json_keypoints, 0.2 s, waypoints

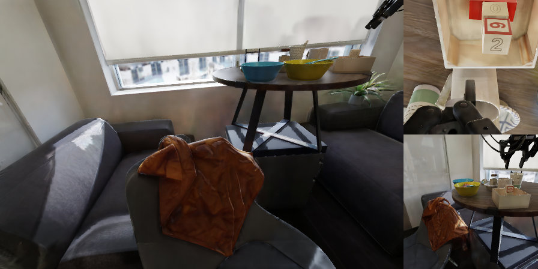R 511 -502 177, 40 26 -88, -57 82 -2, 50. Camera 178 525 147, 77 -42 -48, -51 -86 -6
{"arm": {"points": [463.2, -533.0, 283.1, 530.8, -530.8, 178.1, 491.0, -473.7, 176.7]}}

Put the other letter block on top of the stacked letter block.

{"arm": {"points": [461.8, -536.2, 280.1, 527.5, -532.9, 173.9, 488.9, -475.5, 174.4]}}
